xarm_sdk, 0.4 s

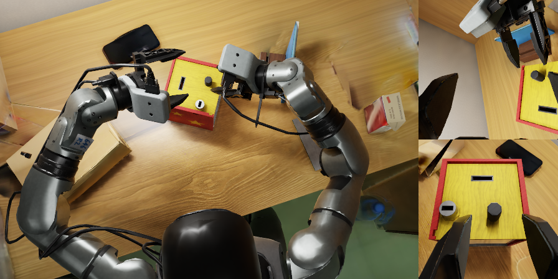R 365 -51 168, 32 72 -62, 92 -40 0, 42. L 351 22 257, 30 -88 -36, -66 8 -75, 81. Camera 97 10 942, 19 -3 -98, -15 -99 0
right.set_servo_cartesian([365.1, -50.7, 167.8, 179.9, -52.0, 66.5])
right.set_gripper_position(439)
left.set_servo_cartesian([350.9, 22.3, 257.1, -115.6, -34.0, -146.4])
left.set_gripper_position(841)

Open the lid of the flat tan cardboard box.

right.set_servo_cartesian([368.5, -40.2, 155.4, 179.4, -52.0, 67.9])
right.set_gripper_position(447)
left.set_servo_cartesian([351.0, 22.5, 257.4, -115.5, -33.9, -146.5])
left.set_gripper_position(850)
